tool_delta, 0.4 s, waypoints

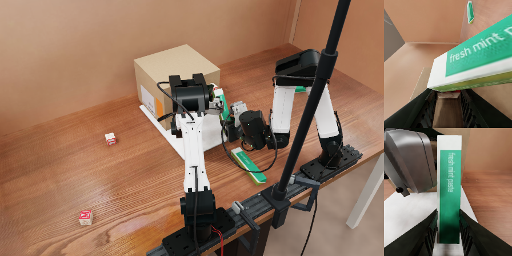R 123 784 947, -48 24 84, 87 1 49, 33. L 65 707 1032, 59 -2 81, 1 100 1, 31. Camera 844, 0 65 76, 100 1 0

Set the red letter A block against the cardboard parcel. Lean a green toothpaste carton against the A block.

R494504504500499498467 L499502499499500500469
